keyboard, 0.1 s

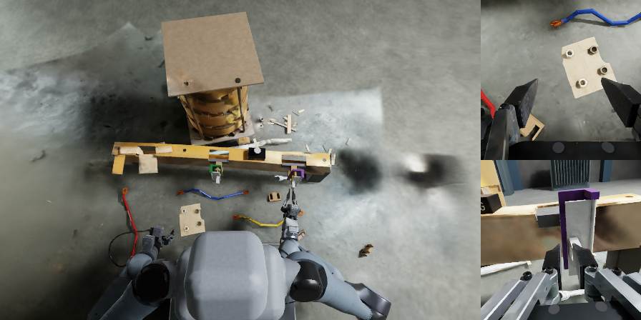R 268 1228 311, 13 17 98, 99 1 -14, 15. L -357 1303 128, 7 83 56, 99 1 -14, 72. Camera 1546, 1 93 36, 100 -1 0

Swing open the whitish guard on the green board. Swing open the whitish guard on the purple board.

R> a3 f6 x15 L> d22 r5 w17 i4 l1 x41
